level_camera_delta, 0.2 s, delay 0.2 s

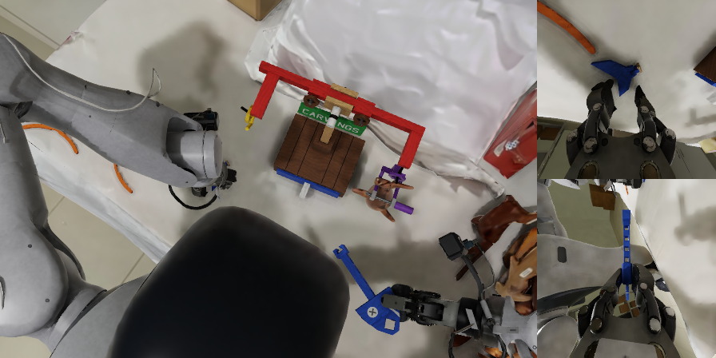R 193 1013 38, -89 40 21, 42 91 5, 16. L -104 1206 277, 9 99 5, 100 -9 1, 33. Camera 1221, 0 97 23, 100 0 0

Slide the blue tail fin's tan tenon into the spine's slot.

R500500500500500500484 L499502499500499500467
